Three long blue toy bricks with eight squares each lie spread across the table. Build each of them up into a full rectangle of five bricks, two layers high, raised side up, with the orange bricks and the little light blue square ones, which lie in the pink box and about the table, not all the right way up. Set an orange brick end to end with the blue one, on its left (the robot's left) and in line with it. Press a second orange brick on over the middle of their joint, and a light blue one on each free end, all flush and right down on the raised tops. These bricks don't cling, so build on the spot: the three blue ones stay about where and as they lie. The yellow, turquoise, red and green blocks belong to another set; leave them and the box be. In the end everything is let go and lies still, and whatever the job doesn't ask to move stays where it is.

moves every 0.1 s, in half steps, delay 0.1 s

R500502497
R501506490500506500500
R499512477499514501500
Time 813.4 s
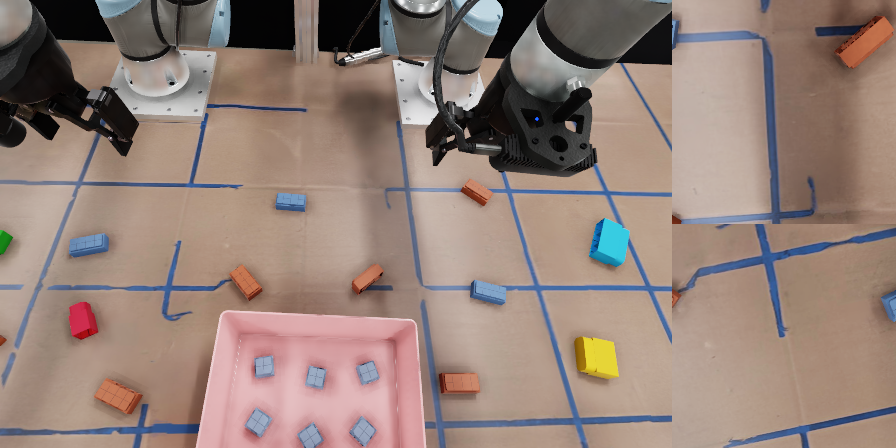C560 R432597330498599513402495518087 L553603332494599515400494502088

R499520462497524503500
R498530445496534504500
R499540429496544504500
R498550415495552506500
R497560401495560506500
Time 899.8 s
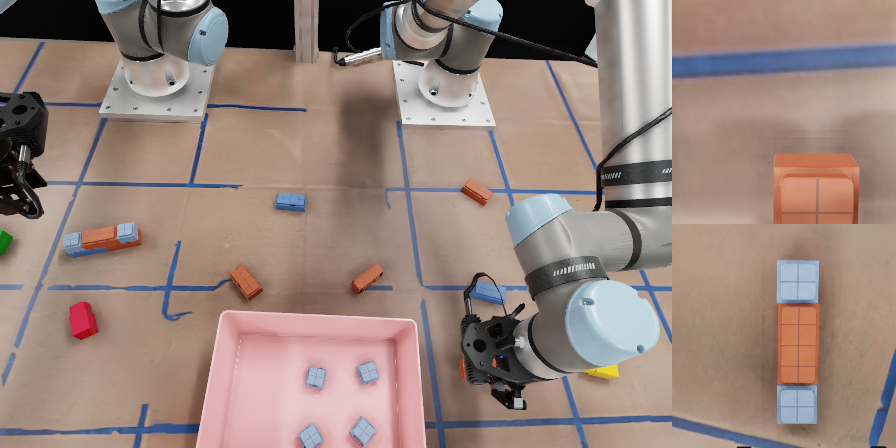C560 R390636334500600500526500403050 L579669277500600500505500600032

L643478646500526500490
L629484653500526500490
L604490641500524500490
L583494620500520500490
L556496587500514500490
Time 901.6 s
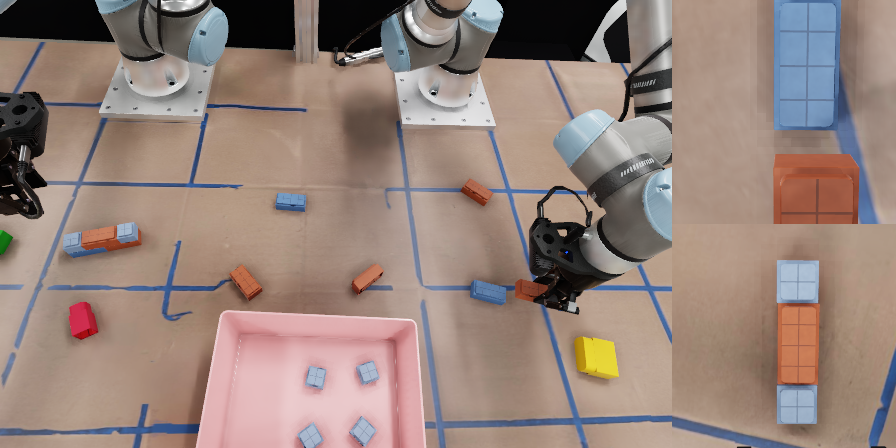C560 R390636334500600500526500403050 L607665308500600500524500597032

L497530500
L497530500
L497528500
L497526500
L497524500
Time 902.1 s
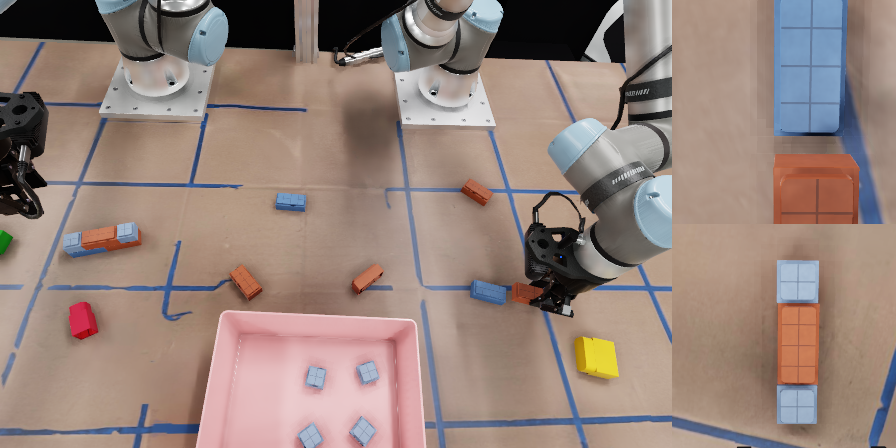C560 R390636334500600500526500403050 L607670308500600500524500597032

L497522500
L497522500
L497520500
L496518502
L496516502
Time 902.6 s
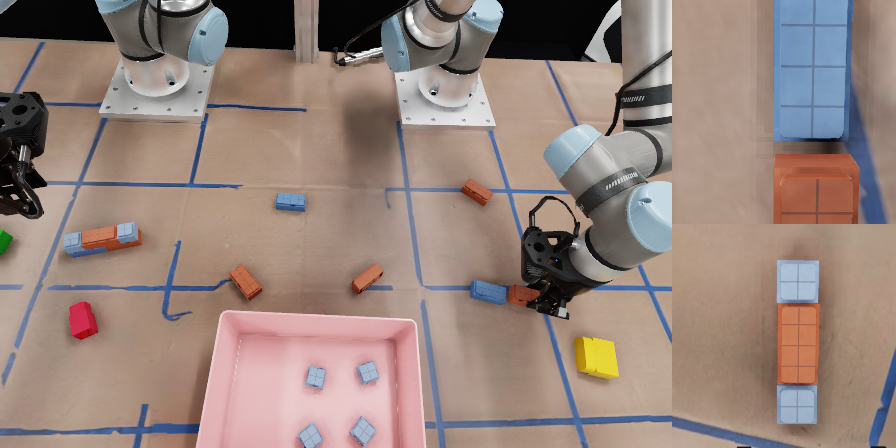C560 R390636334500600500526500403050 L607672308500600500524500597032

L496516502
L497514500
L497514500
L497514500
L497512500
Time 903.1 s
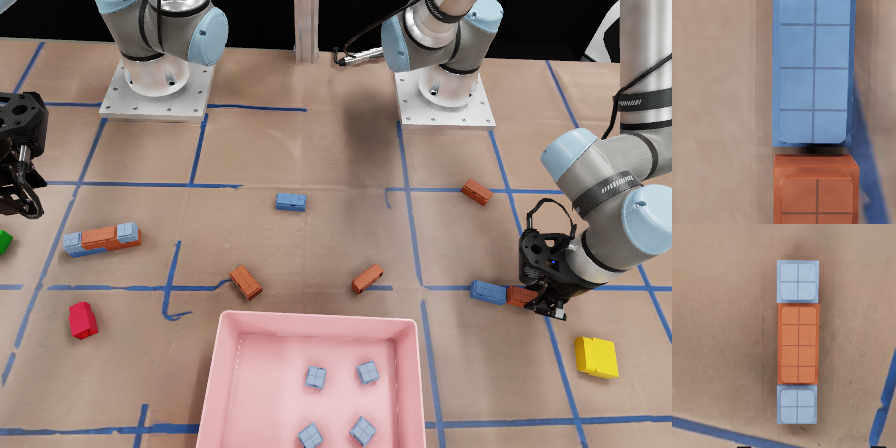C560 R390636334500600500526500403050 L607674308500600500524500597032

L497512500
L497512500
L496512502
L494512500
L493510502
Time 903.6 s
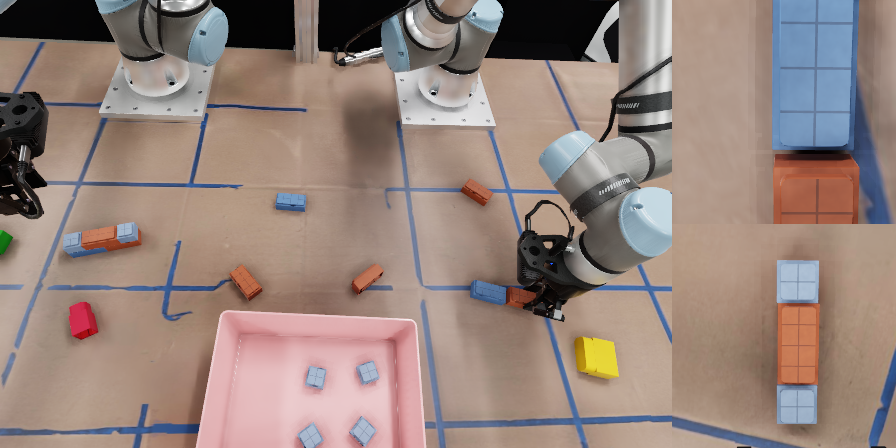C560 R390636334500600500526500403050 L607675308500600500524500597032

L492510500
L492510500
L494510500
L494508500
L496506502
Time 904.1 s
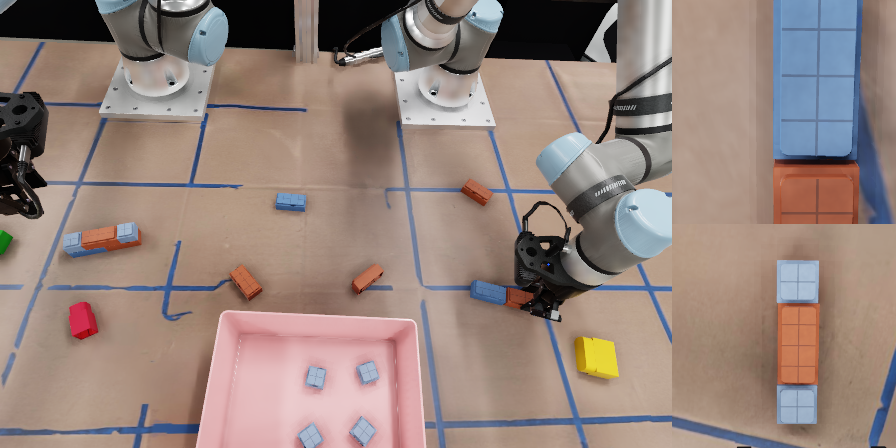C560 R390636334500600500526500403050 L606676308500600500524500597032

L496504502
L497504500
L497504500
hold
hold
hold
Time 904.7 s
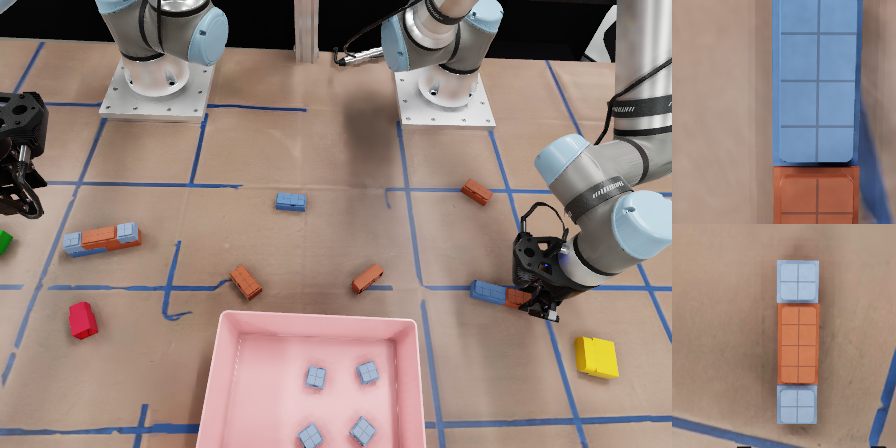C560 R390636334500600500526500403050 L606677309500600500524500597032

hold
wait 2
L501498499500500500518
L501498499500500500518
L500498500500500500518
L500498500500500500518
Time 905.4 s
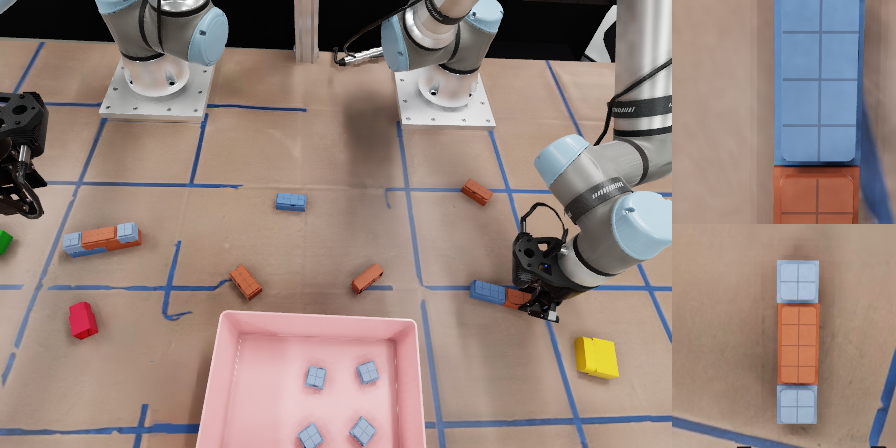C560 R390636334500600500526500403050 L606677308500600500524500597032

L500486500500500500517
L500474500
L500462500
L500454500
L500450500
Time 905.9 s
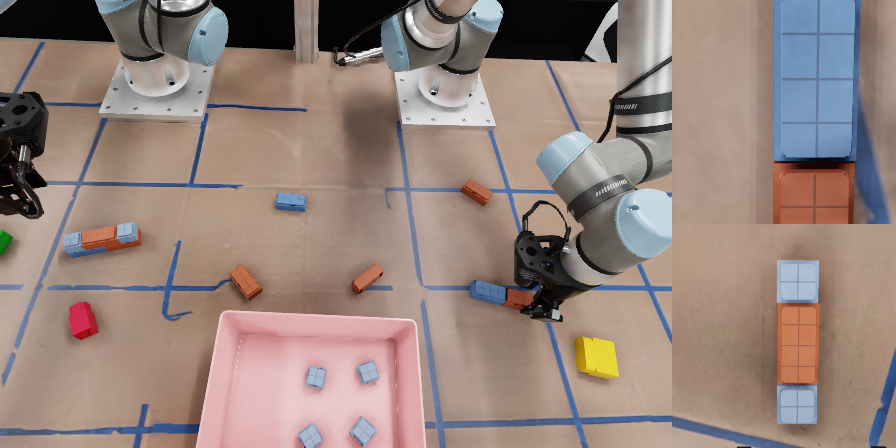C560 R390636334500600500526500403050 L606676308500600500524500597050

L500450500
L500462500
L500472500
L500484500
L500490500
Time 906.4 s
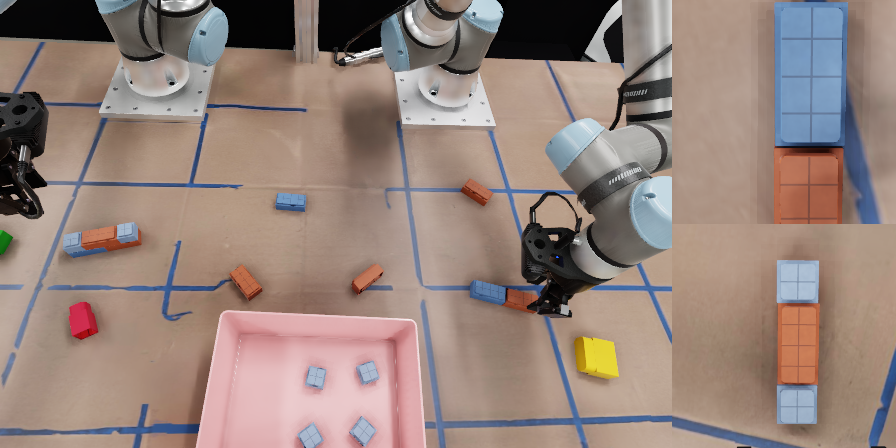C560 R390636334500600500526500403050 L606669309500600500524500597050

L500494500
L500496500
hold
hold
hold
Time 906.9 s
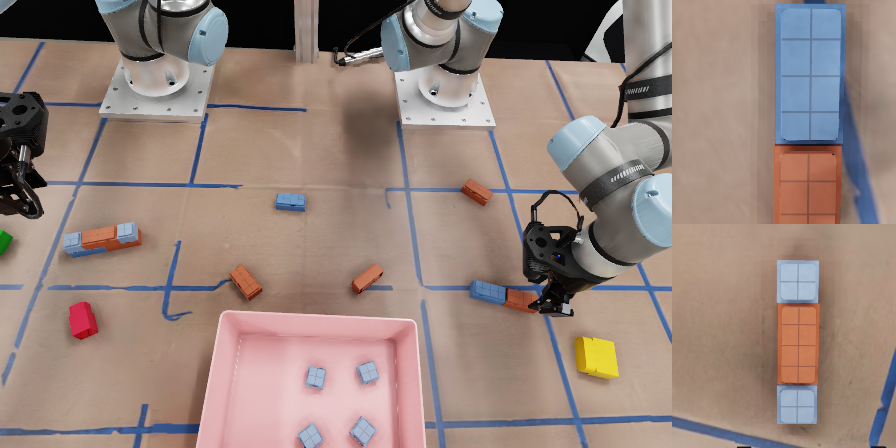C560 R390636334500600500526500403050 L606668309500600500524500597050

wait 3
L502498513500504500500
L504488552500512500500
L506478607500522500500
L505470668500534500500
L497470725500544500500
L484480764500552500500
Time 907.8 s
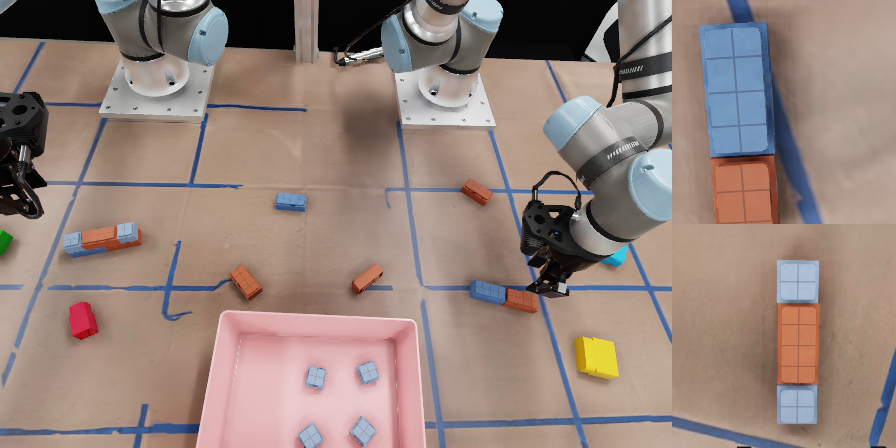C560 R390636334500600500526500403050 L606666316500600500530500596050

L482488712500542500500
L471504718500542500500
L461518709500540500500
L457526698501540501500
L460526662501532501500
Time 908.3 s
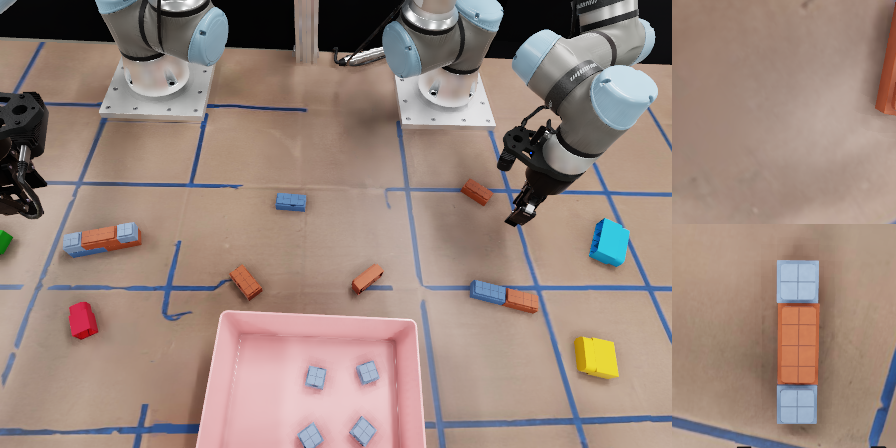C560 R390636334500600500526500403050 L604664350500600500551500586050

L470522612500522500500
L480514568500514500500
L489510536500508500500
L495504517
L499502507
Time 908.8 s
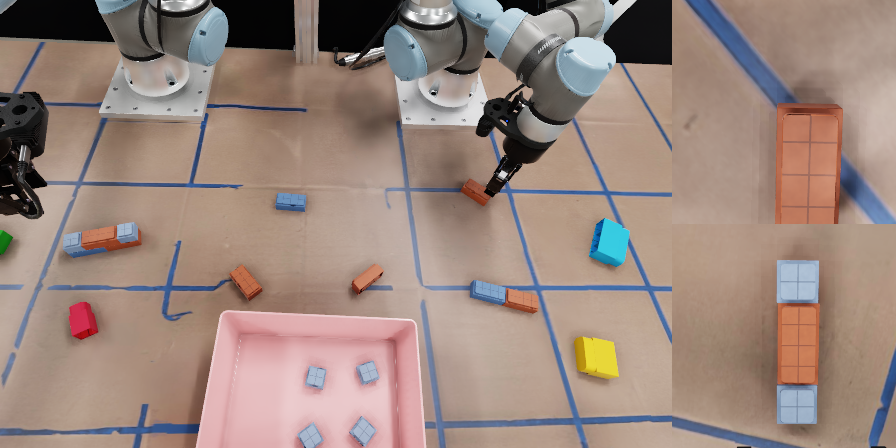C560 R390636334500600500526500403050 L599667370500600500562500578050

L500502503
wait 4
L492504503
L485508508
L481510510
L481514510
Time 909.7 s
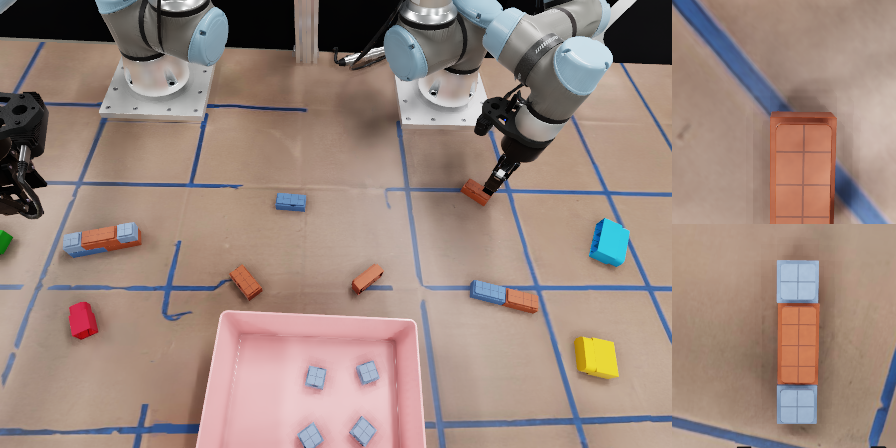C560 R390636334500600500526500403050 L598667371500600500563500578050

L484518509
L486520506
L489520506
L492520503
L493520502
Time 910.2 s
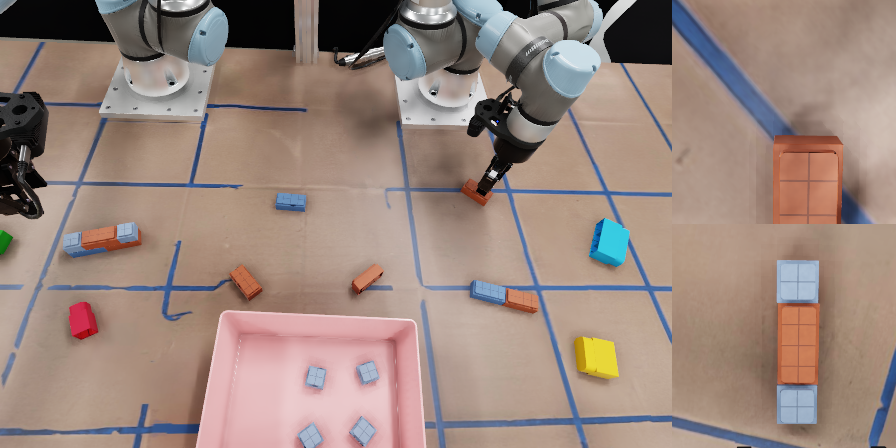C560 R390636334500600500526500403050 L596670372500600500563500578050

L496520502
L497518500
L497518500
L497514500
L497512500
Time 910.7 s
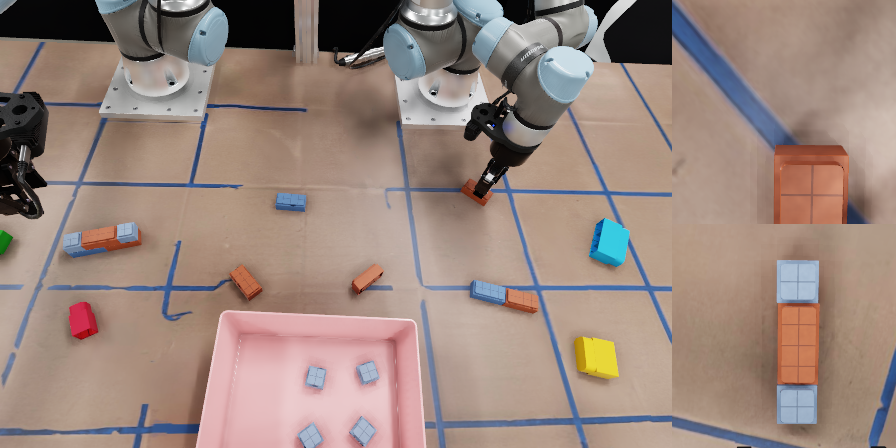C560 R390636334500600500526500403050 L596673372500600500563500578050

L499512501
L499512501
L500510500
L500510500
L500510500
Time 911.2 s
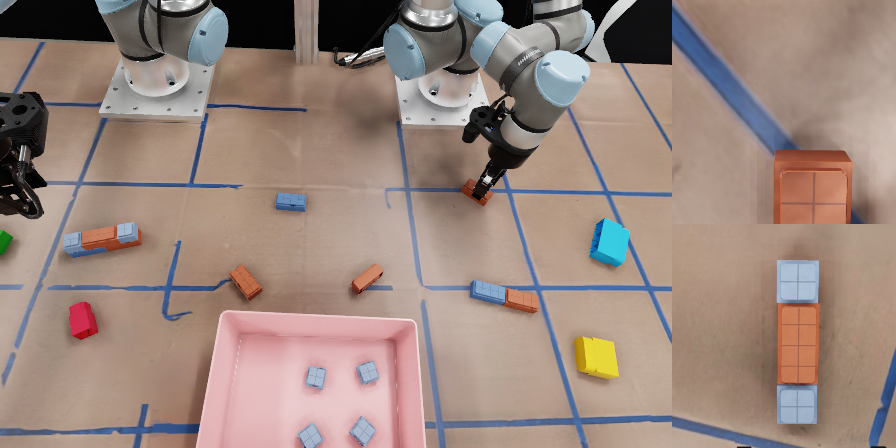C560 R390636334500600500526500403050 L596674372500600500563500578050

L500508500
L500508500
L500508500
L500508500
L499508501
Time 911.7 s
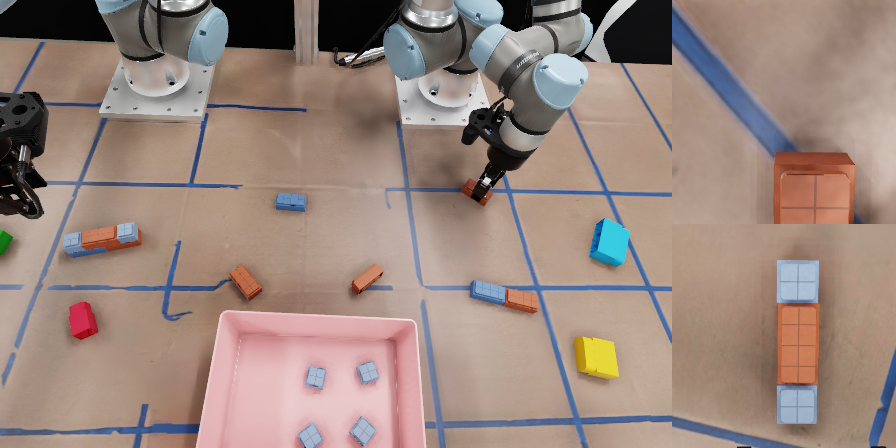C560 R390636334500600500526500403050 L596676372500600500563500578050

L499508501
L499508501
L499508499
L499506499
L499506499
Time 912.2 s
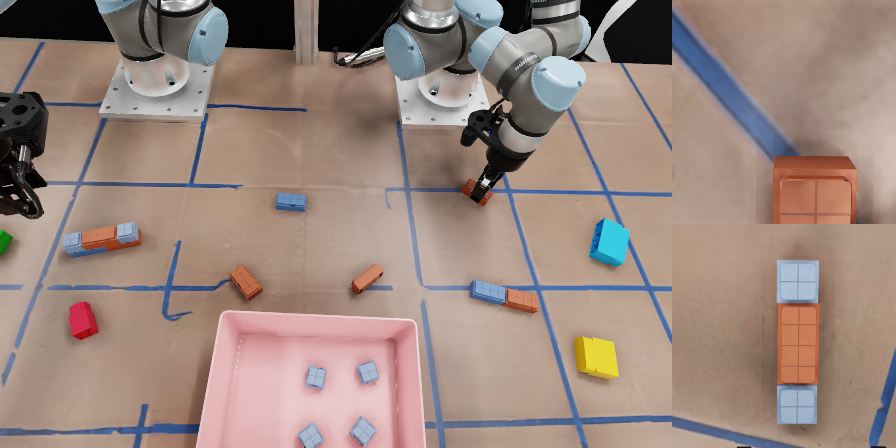C560 R390636334500600500526500403050 L596677372500600500563500578050

hold
hold
hold
hold
hold
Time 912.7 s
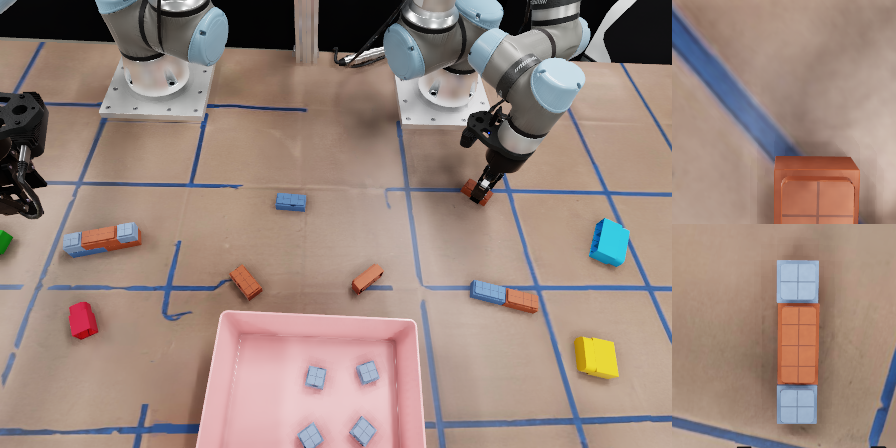C560 R390636334500600500526500403050 L596677372500600500563500578050

L499498501500502500460
L500498500500502500460
L500498500500502500460
hold
L500486500500500500462
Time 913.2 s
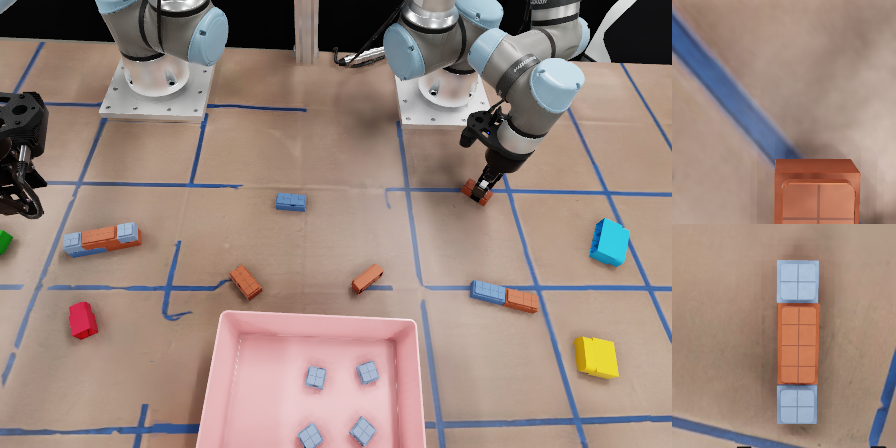C560 R390636334500600500526500403050 L595678372500600500563500578038

L500474500500500500468
L501464499500500500469
L501456499500500500468
L501466499
L501476499
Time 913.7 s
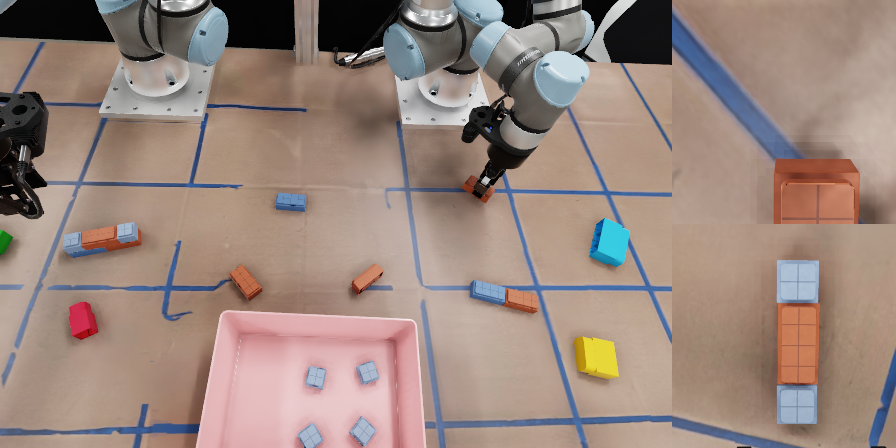C560 R390636334500600500526500403050 L595674373500600500564500577032

L501486499
L501492499
L501496499
hold
hold
